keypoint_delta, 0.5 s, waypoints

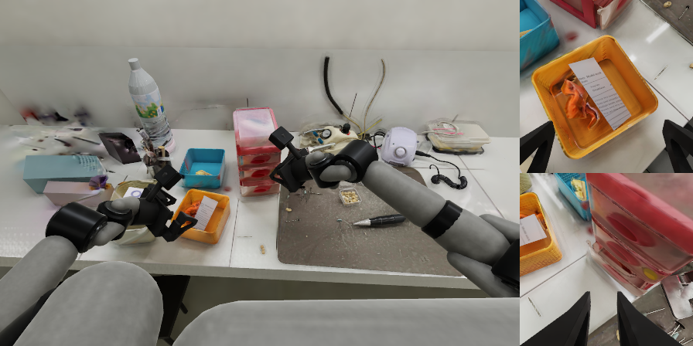R 40 489 470, -57 67 47, 63 0 77, 21. L -195 518 372, 50 71 50, 71 0 -70, 89. Base. Camera 647, 0 72 70, 100 1 0

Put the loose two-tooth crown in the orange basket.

R522497498501502501509501506 L518507504491503494513505486 B500500501
